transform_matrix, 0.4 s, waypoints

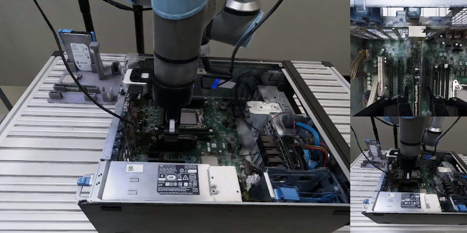R 442 -93 95, -1 0 -100, -100 3 1, 31. Camera 757 -111 482, -69 6 -72, 3 100 5
matrix: -0.034 -0.999 -0.006 0.442 -0.999 0.034 0.002 -0.093 -0.002 0.006 -1.000 0.095; gripper: 0.031

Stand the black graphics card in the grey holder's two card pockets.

matrix: -0.034 -0.999 -0.009 0.442 -0.999 0.034 0.002 -0.092 -0.002 0.009 -1.000 0.085; gripper: 0.030
